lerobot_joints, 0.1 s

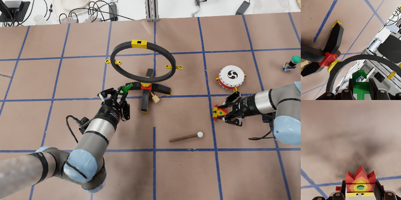R joints 64 -76 132 -135 -56 71, 461 -281 29, 10 57 -82, -98 18 0, 44. L joints -106 -109 -143 47 93 -132, 491 106 187, 88 -19 -44, 46 56 69, 28. Camera 188 -38 806, 40 6 -92, 0 -100 -7
{"right_j1.pos": 63.9, "right_j2.pos": -76.4, "right_j3.pos": 132.2, "right_j4.pos": -134.7, "right_j5.pos": -55.6, "right_j6.pos": 70.6, "right_grip.pos": 50, "left_j1.pos": -106.3, "left_j2.pos": -109.2, "left_j3.pos": -143.2, "left_j4.pos": 47.4, "left_j5.pos": 92.8, "left_j6.pos": -132.0, "left_grip.pos": 32}

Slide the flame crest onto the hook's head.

{"right_j1.pos": 63.9, "right_j2.pos": -77.9, "right_j3.pos": 131.8, "right_j4.pos": -133.0, "right_j5.pos": -55.6, "right_j6.pos": 70.6, "right_grip.pos": 5, "left_j1.pos": -108.8, "left_j2.pos": -120.7, "left_j3.pos": -137.7, "left_j4.pos": 68.7, "left_j5.pos": 93.1, "left_j6.pos": -151.4, "left_grip.pos": 0}
